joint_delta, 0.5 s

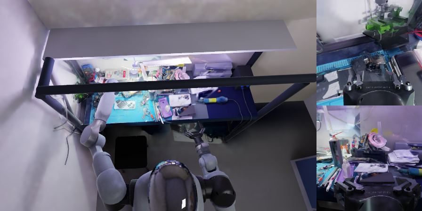R joints -106 73 31 129 14 -15 -1, 415 -211 121, 95 16 -28, 16 -99 -3, 102. L joints 8 -60 22 -47 -114 1 -84, 673 459 50, 17 52 -84, 96 -27 2, 54. Camera 9 39 1302, 42 -2 -91, -5 -100 0

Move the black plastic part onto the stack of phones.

L500501502508499505509501
